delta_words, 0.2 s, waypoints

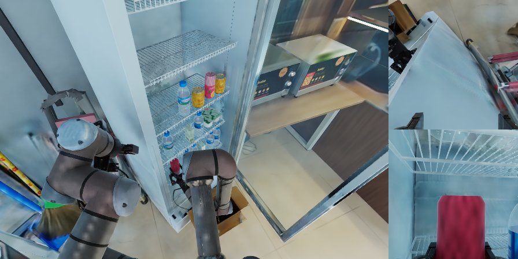R -122 982 612, -54 0 84, 84 0 54, 54. L -284 594 439, -2 88 48, -100 -2 0, 87. Camera 1666, 0 73 68, 100 1 0

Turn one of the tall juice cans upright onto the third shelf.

R up 21 tipnear 1 close 41
